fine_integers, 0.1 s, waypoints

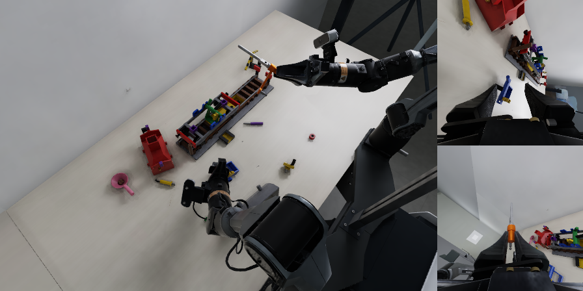R 304 -50 347, 74 67 10, 46 -39 -80, 14. L 332 162 77, 59 -55 -58, 24 -57 79, 55. Camera 103 413 797, 34 -40 -85, -76 -65 0
30367,-4979,34714,-15846,1519,-11773,1365,33221,16244,7748,21674,6335,5928,5542

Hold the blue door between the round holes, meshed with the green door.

30370,-4980,34693,-15770,1517,-11800,0,32459,15934,7001,21783,6181,5621,5618
